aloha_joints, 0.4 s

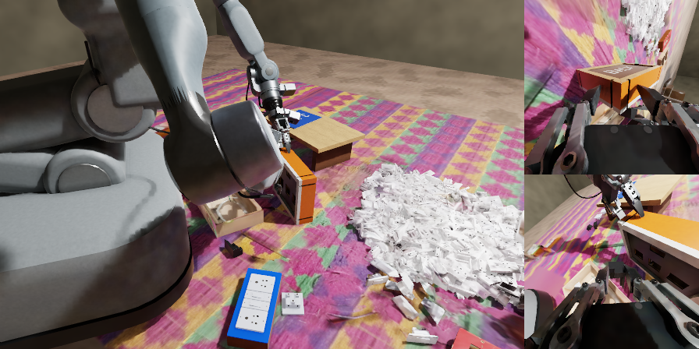R joints -48 47 -44 96 45 -5 -6, 284 55 138, 28 78 -55, 81 -50 -30, 28. L joints -13 -46 107 -75 -132 25 26, 394 130 140, 0 -71 -70, -1 -70 71, 64. Camera -5 -793 663, 28 81 -51, 95 -32 0
[-0.221, -0.799, 1.874, -1.316, -2.295, 0.430, 0.461, 0.63, -0.842, 0.813, -0.776, 1.681, 0.787, -0.082, -0.101, 0.28]

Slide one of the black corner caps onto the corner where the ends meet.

[-0.217, -0.802, 1.879, -1.315, -2.293, 0.429, 0.453, 0.57, -0.806, 0.835, -0.839, 1.622, 0.529, 0.077, -0.116, 0.00]
